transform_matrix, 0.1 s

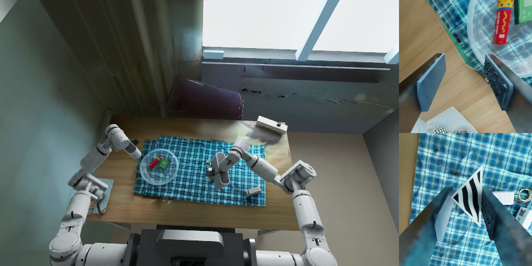R 396 -80 101, -3 26 -97, 99 15 1, 28. L 512 354 133, 8 -6 -99, -63 -77 -1, 41. Camera 22 -21 1288, 49 1 -87, 4 -100 1
right matrix: -0.152 0.988 -0.027 0.396 0.954 0.154 0.259 -0.080 0.260 0.013 -0.966 0.101; gripper: 0.028
left matrix: 0.770 -0.634 0.081 0.512 -0.631 -0.774 -0.059 0.354 0.100 -0.005 -0.995 0.133; gripper: 0.041

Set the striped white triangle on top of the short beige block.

right matrix: -0.200 0.979 -0.048 0.387 0.945 0.206 0.255 -0.143 0.260 0.005 -0.966 0.100; gripper: 0.000
left matrix: 0.770 -0.633 0.081 0.512 -0.631 -0.774 -0.059 0.354 0.100 -0.006 -0.995 0.133
